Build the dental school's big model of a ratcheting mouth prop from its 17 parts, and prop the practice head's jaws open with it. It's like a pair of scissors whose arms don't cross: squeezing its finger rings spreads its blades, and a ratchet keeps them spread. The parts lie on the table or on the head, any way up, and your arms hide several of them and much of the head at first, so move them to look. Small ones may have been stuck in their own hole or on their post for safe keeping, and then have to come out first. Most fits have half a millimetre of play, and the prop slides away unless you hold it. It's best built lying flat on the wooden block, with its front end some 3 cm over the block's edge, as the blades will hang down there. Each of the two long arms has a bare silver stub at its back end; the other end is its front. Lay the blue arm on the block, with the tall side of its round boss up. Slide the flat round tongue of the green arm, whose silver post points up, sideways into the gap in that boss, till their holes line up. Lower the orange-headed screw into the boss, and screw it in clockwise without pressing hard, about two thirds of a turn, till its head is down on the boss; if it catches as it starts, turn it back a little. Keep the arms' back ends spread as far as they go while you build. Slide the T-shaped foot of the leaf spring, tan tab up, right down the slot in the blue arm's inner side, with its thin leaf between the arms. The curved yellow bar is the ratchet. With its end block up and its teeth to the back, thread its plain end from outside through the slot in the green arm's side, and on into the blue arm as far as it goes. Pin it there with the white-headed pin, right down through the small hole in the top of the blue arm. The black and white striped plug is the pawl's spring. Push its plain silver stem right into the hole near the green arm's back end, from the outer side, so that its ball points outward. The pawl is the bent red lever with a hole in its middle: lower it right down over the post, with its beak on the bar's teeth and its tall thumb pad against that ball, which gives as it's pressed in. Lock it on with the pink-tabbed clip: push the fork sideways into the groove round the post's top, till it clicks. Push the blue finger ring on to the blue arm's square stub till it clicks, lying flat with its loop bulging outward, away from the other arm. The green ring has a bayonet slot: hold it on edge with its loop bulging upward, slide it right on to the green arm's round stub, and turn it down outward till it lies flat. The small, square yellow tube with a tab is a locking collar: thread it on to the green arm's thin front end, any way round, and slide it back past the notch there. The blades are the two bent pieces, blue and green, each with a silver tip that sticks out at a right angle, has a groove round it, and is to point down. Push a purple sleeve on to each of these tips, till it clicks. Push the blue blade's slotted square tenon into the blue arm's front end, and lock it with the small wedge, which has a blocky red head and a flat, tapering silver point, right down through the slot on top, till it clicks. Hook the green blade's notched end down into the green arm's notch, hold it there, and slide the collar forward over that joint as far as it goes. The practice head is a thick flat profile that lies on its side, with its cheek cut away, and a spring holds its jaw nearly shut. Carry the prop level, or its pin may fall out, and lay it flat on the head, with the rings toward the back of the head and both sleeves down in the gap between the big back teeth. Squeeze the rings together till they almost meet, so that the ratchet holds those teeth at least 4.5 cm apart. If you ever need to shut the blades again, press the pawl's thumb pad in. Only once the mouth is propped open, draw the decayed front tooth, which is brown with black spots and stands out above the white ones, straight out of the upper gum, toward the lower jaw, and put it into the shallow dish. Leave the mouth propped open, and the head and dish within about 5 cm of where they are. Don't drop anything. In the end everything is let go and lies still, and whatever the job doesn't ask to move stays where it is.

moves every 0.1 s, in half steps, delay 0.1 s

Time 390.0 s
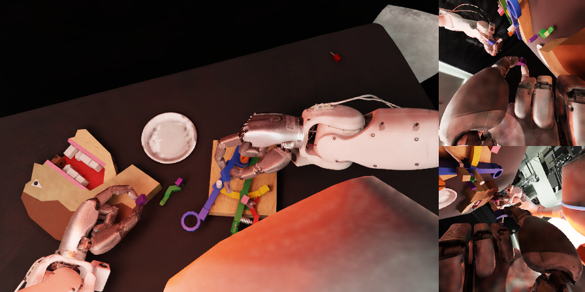C568 R500659305431550448563506422007e617607295 L469675297589523540455520587012e417609206

R457488507480512504496 L607510540511514466491
R478494505490506502496 L587510531509512471491
R494500499 L570506525505508478491
L548488520503504488491
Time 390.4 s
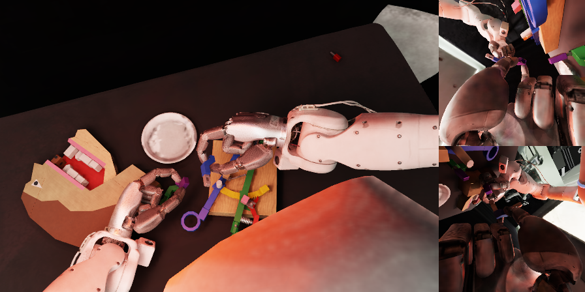C568 R496658306428546448559502420007e614609296 L485676303594505534465522591012e424623208

L535474516e511518494
L500500500500500500491
L500500500500500500491
L507494508
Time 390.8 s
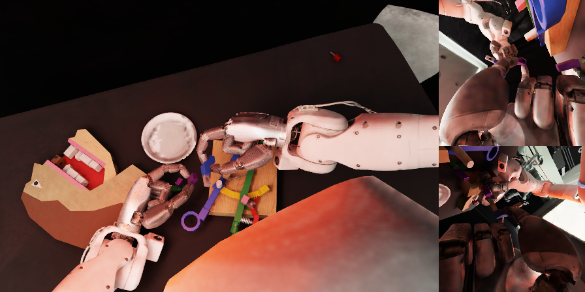C568 R496658306428546448559502420007e614609296 L486675304594505534465522591012e426627207

L511492505
hold
hold
R516500507 L488488497
R531500514 L477474492
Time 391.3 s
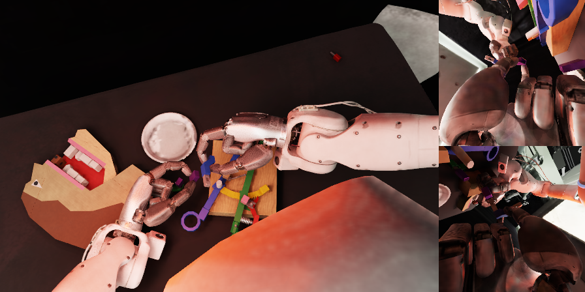C568 R498658306428546448559502420007e616608296 L487673304594504534466522591012e425626207

R546500521 L476478494499502508491
R554500522 L479488497499504517491
R549500522 L483498499498506528491e488484483
R540500518 L487504501499508537491e489482486
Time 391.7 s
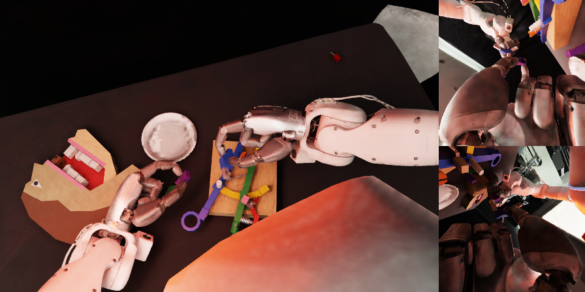C568 R507658310428546448559502420007e620607294 L482670303594517531466518592012e421621204

R522500510 L484506501498510543491
R505500502e506508492 L480506504497512549492
Re503510493 L480506504497512551492
L480506504497512551492
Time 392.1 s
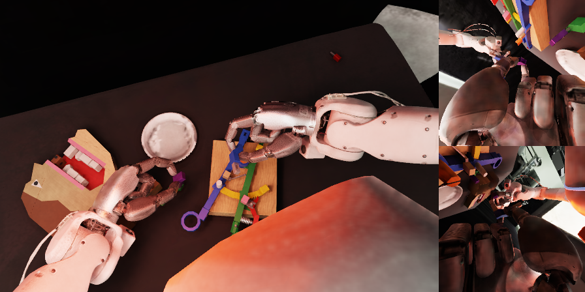C568 R510658311428545448559502420007e622606292 L479672304584550523469508595012e418615203

L480506504497512551492
L483506503497512551492
L483506503497512551492
L483506503498512552492
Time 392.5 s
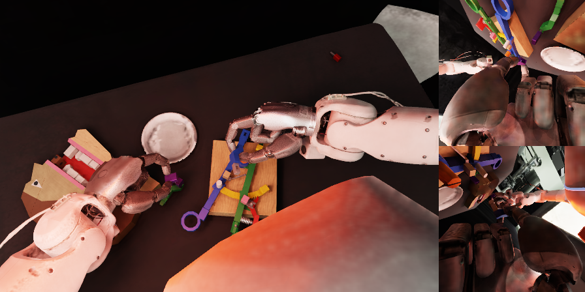C568 R510658311428546448559502420007e623607292 L475673304560579514477500597012e416609205

L483506503498512552492
L483506503497514551492
L482506505497514551492
L485506504497512549492
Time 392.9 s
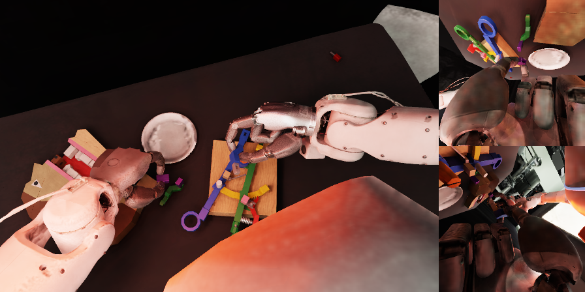C568 R510658311428546448559502420007e623607292 L470675305521597507489495599011e416605211

Re503510493 L487506505497512549492
Re503512493 L485506504497512551492
L485506504498512552492
L485506504498514552492
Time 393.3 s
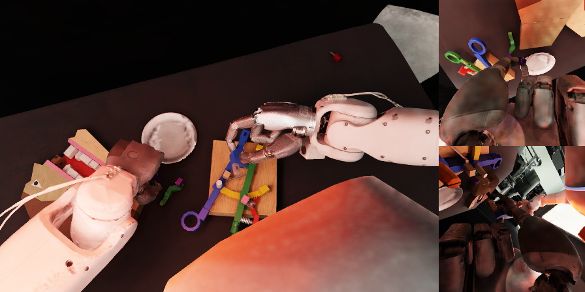C568 R510658311428546448559502420007e623608291 L466677306483598505500495600011e418603219

L486506502497514551492
L488506503497512551492
L487506505497512551492
L485508504497514551492
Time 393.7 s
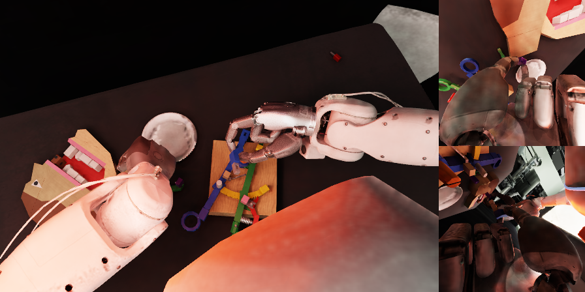C568 R510658311428545448559502420007e623608291 L463678306451587506509499600011e421603227

L485508504497512549492e527508543
L488506503498512548492e528508544
L491508500497510540492
L492506503499508532492
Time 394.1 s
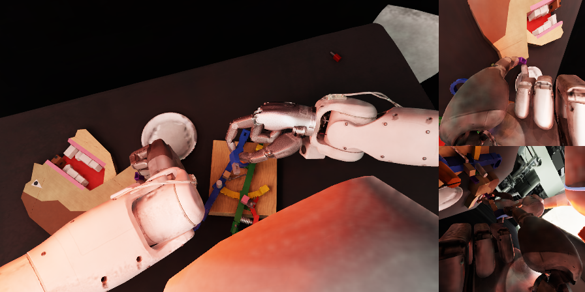C568 R510658311428546448559502420007e623608291 L459679307423563510518506598011e427604236

L495518502498506519492
Re503510493 L497528501500502511492
Re503510493 L500518500
L503504499e505492509
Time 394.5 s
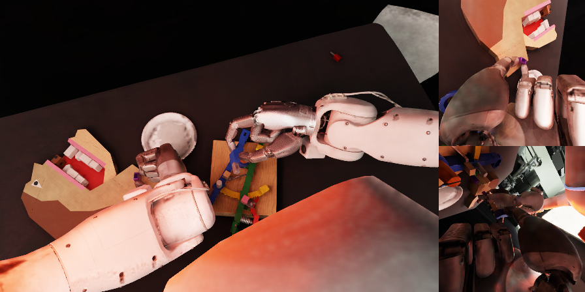C568 R510658311428546448559502420007e623609291 L459683307419557511519508598011e429605239

Le501488507
hold
hold
hold
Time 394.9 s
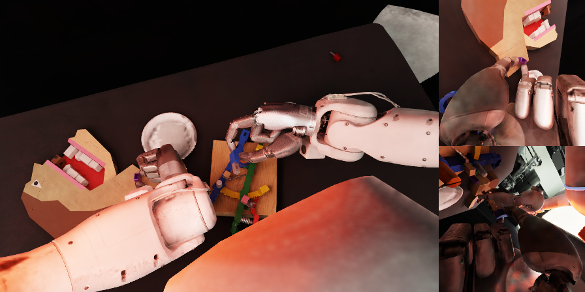C568 R510658312428545448559502419007e623609290 L459683307419557511519508598011e430604240

hold
hold
L502508501
L505516502501502498492
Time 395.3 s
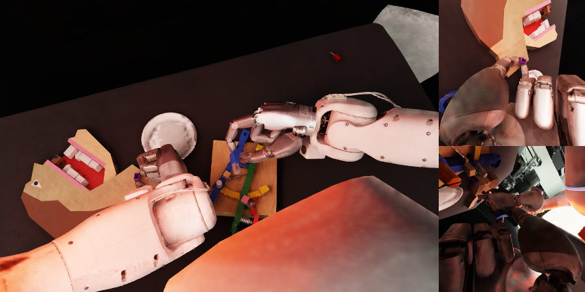C568 R510658312428546448559502420007e624609290 L459683307419557511519508598011e430605240

L504512500
L501506498
L500506500
L499504502500500500522
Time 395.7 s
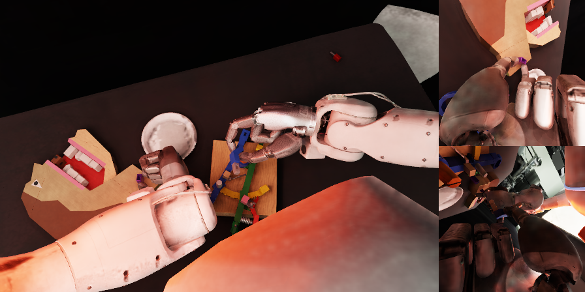C568 R510658312428546448559502420007e624609290 L460686307419558512519507598011e430605240

L500502500500500500522
L500502500500500500516
hold
hold
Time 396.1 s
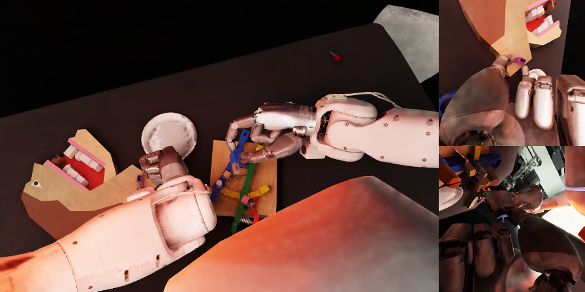C568 R510658312428546448559502420007e624609290 L460686307419558512519507598028e430605241

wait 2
L500488500
L500476500
L498478499
L498478499
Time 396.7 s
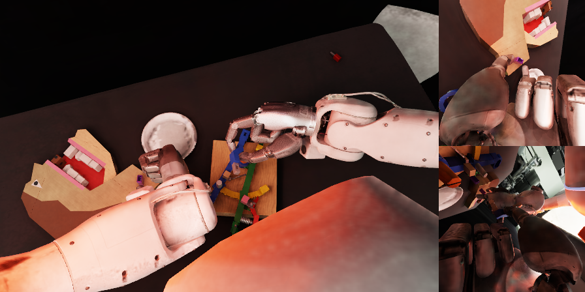C568 R510658312428546448559502420007e624609290 L460682307419558512520507598028e430604240

L498474499
L497476501
L499488502
hold
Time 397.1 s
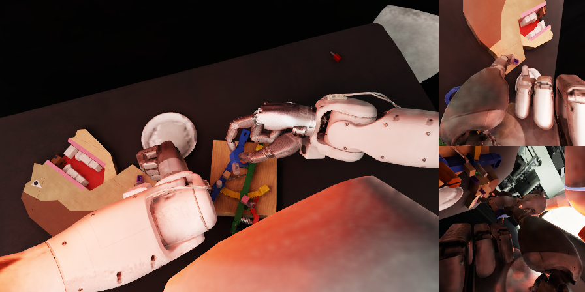C568 R510658312428546448559502420007e624609290 L460678307419558512520507598028e429602240

hold
hold
L497494503498496490500
L493486510498494481500
L489484519499490469500
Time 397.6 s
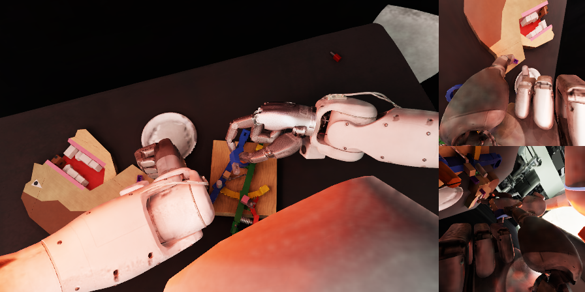C568 R510658312428546448559502420007e624609290 L459677308423563510518507598028e427601238

L489486524497486459500
L485490528495482454500
L483494532495482449500
L483498532495482447500
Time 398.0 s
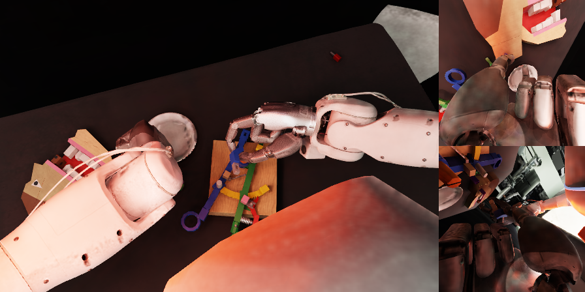C568 R510658312428546448559502420007e624609290 L457675314449586499508506599028e424598233

L483498532495480447500
L484500530495480447500
L486500531495482447500
R482504496502500495496 L486500531495482447500
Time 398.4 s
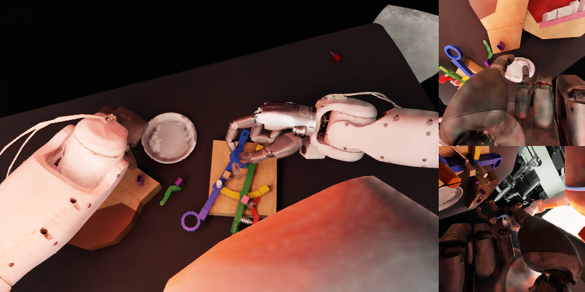C568 R510658312428546448559502420007e623610291 L454675321488599490497509600028e422600231

R463506494505502489496 L486500531495482447500
R439508490509502484496e468518512 L486502531495482447500
R423512487513502482496e454522519 L486502531495482447500
R403514480513504477496 L489500528496484452500
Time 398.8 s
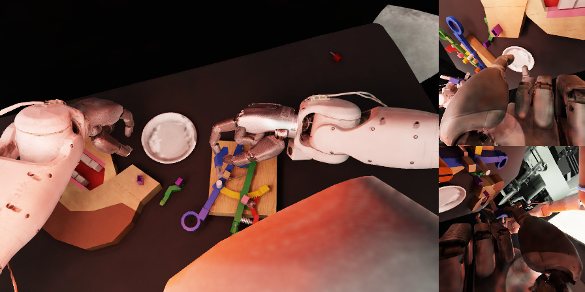C568 R495661309434559454557500418007e613612295 L450675328534593488487517598028e425605233

R390516481517504473496 L490500526496484456500
R385516478518502471496 L493502521495488467500
R385516478517502473496 L496502514496492476500
R393514480516502474496 L501500507499496487500
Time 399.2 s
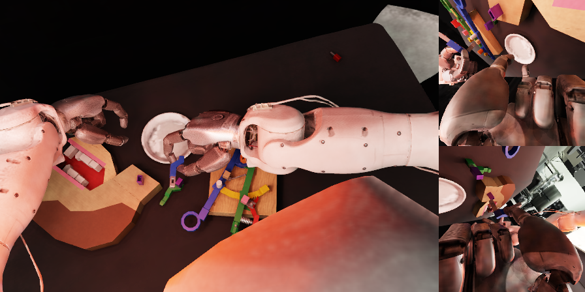C568 R472665306448578464555498416007e594615300 L449676332555583489484523596028e428609236

R402512480513502475496
R422512484511502481496e411510497
R440512486508502486496e430510490
R468524492505502494496
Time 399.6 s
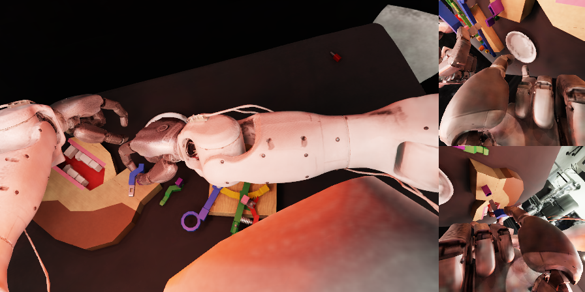C568 R457668303458586471553498415007e577616300 L449676332555583489484523596028e429609237

R486532496
R496522498
R498504499
hold
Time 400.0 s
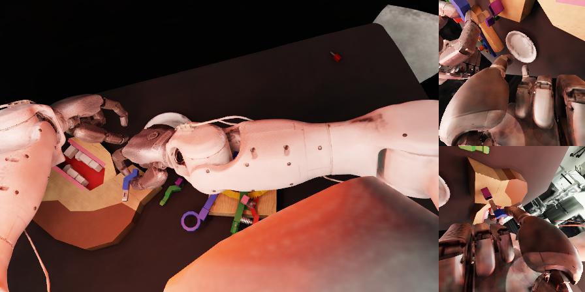C568 R456672302458586472553498415007e574617299 L449676332555583489484523596028e429609237

hold
R499502502499502497496
R497504501499504497496
R497506501500504500496
R498506504500504500496
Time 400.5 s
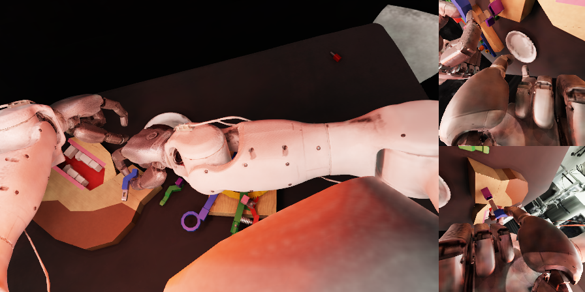C568 R455672303458587472551497414007e573617299 L449676332555583489484523596028e429609237

R499504502
hold
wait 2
R500502500500504500496
R500502500500506500496
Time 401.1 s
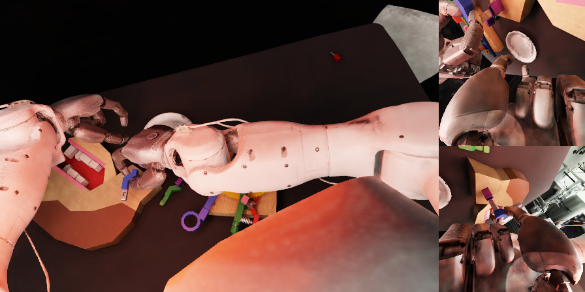C568 R455673303458587473549497413007e573618299 L449676332555583489484523596028e429609237

hold
hold
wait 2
R499504502
R499506502
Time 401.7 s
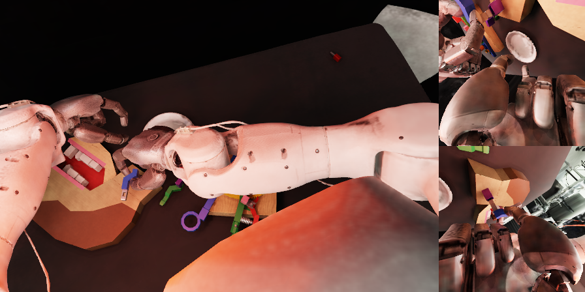C568 R455673303458587474548497412007e573618299 L449676332555583489484523596028e429609237

R500506500
R500508500
R498508499
R498506499
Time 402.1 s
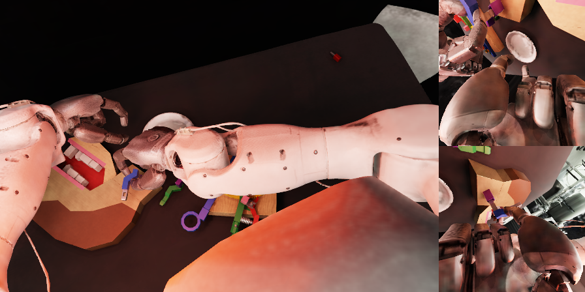C568 R455675303458587474548497412007e572619298 L449676332555583489484523596028e429609237

hold
hold
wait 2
R500506500
R500508500
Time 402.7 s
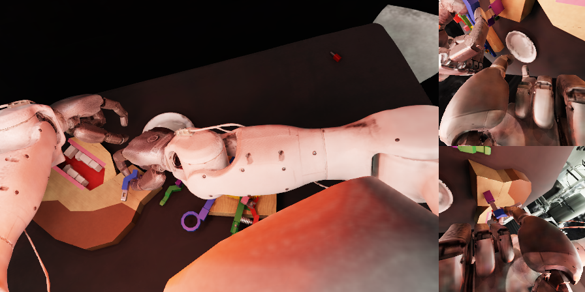C568 R455675303458587474548497412007e572619298 L449676332555583490484523596028e429609237

R500508500
R500506500
R501506498
R500506500
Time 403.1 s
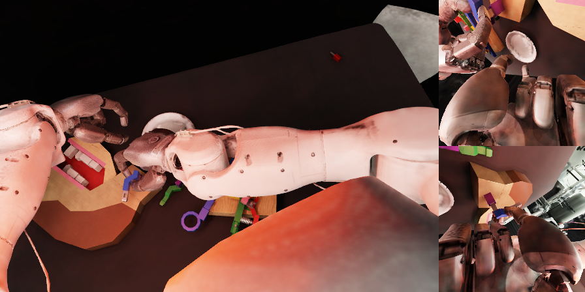C568 R455677303458587474548497412007e572620298 L449676332555583490484523596028e429609237

R500508500
R500508500
R500508500
R500508500
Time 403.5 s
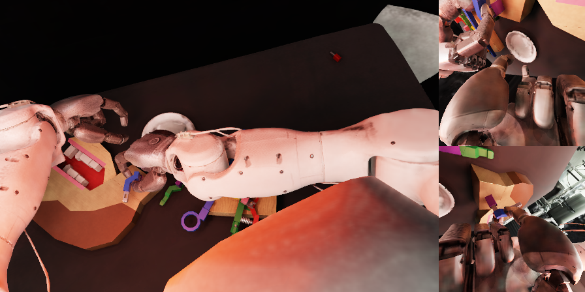C568 R455678303457587474548497412007e572620297 L449676332555583490484523596028e429609237

R500508500
R500506500
hold
hold
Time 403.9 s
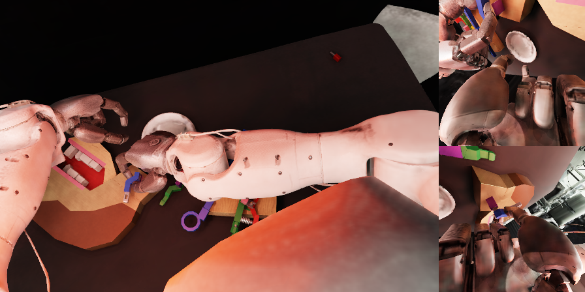C568 R455679303457587474548497412007e571621297 L449676332555583490484523596028e429609237

hold
hold
R501502498
R501504498
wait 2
R502490501
R502478501
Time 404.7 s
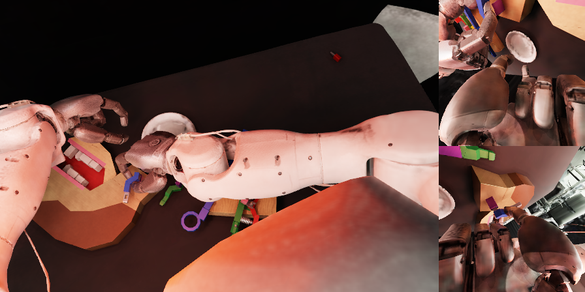C568 R455678303458587474548497412007e572620297 L449676332555583490484523596028e429609237

R501480503
R500480500
R500474500
R499470502
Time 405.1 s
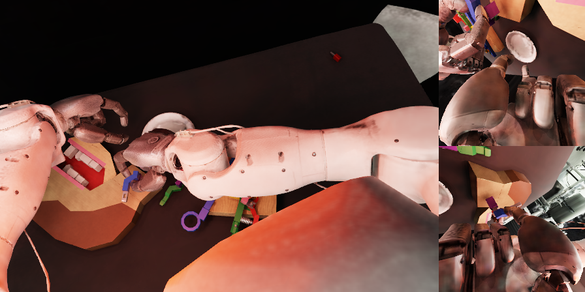C568 R455673303458587474548497412006e572619298 L449676332555583490484523596028e429609237

R501480503
R501492503
hold
hold
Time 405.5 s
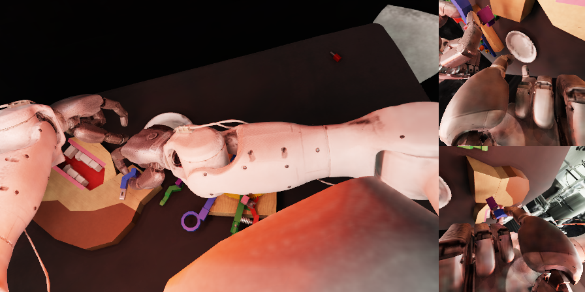C568 R456671303458587474548497413006e575617300 L449676332555583490484523596028e430610237

hold
R519496506499500497496 L517500506502502501500
R537494510502500496496 L534502511
R559494520504498495496 L555504519506504501500
R573492524504496495496 L570504525508504501500
R592488531504496495496 L587504531510506502500
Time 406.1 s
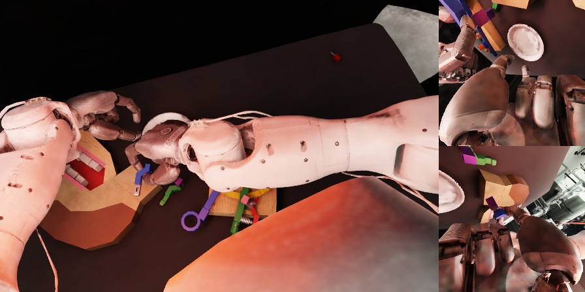C568 R466670306461588475550497413006e584614301 L460676336555583492486519597028e432611239

R604488532505496494496 L599504534510508502500
R609488536506496492496 L605506535510508502500
R610486534505494494496 L607506535512506503500
R610486534507494494496e594472481 L607506535513506501500
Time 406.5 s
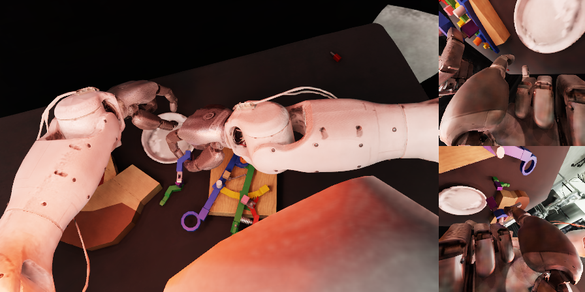C568 R489667313466591476553498415006e603608301 L481677343552585496490511599028e439614245

R610486534508496493496e589474474 L605504535513508501500
R610490534505496494496 L592504531510506502500
R611494535505496494496 L578504527508506501500
R612502533505496494496 L559504520505504502500
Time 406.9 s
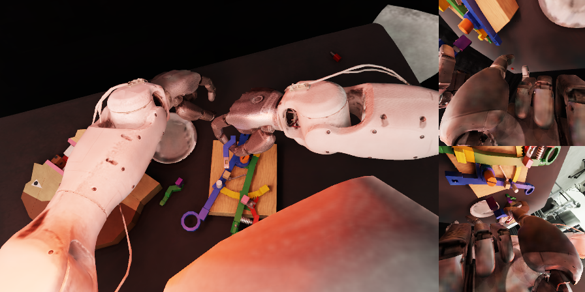C568 R512665320471594479556499417006e620601295 L500678350552586500495503600028e449616252

R610508533505494494496 L549502513504504502500
R608508534505494494496 L525502509
R608508534505496494496 L508500501
R596508530505496494496
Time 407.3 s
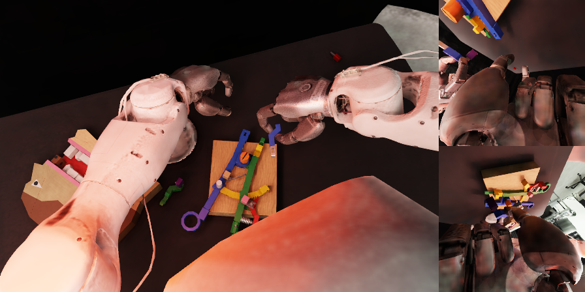C568 R536666327476595482560499420006e632595288 L507678352551586501497501600028e454617254

R583506525505496494496
R564504518503498497496
R548504515503498497496
R509512519499506502496
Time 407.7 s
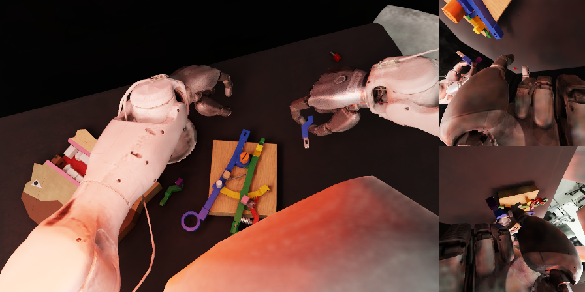C568 R550668331480597484562500421006e637592284 L506678352551586501497501600028e454617254

R474518523496516509496
R448530533492526514496
R436538544491532516496
R423544549489536519496
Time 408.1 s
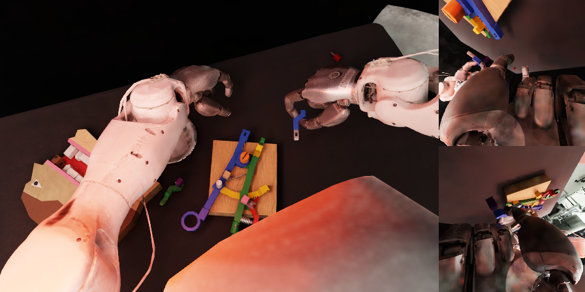C568 R539675340466593484543500410006e630599288 L506679352551586501497501600028e454617254

R417546552488540521496e439570527
R428542542490534517496e443564518
R444538532489528515496
R467536520494516508496
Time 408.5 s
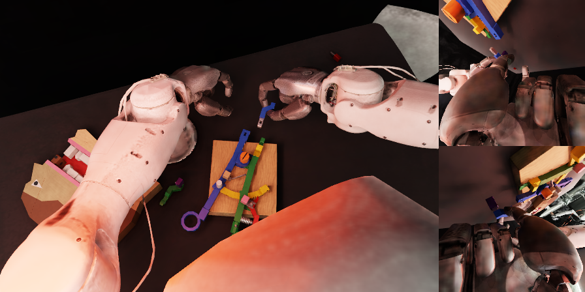C568 R526682349453587487521497402006e621609292 L506679352551586501497501600028e454617254

R484540506498506504496
R495524502
R496506498
R500500500
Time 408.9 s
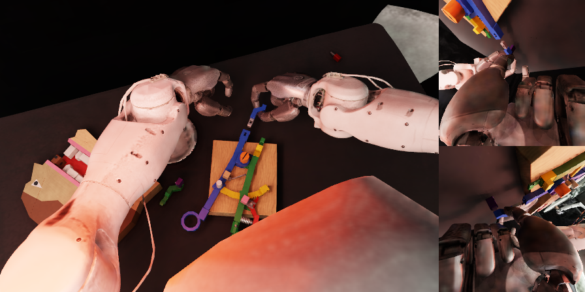C568 R524687350451586488519497402006e617613293 L506679352551586501497501600028e454617254

hold
R499500497
R496502494
R496502494
R497502492
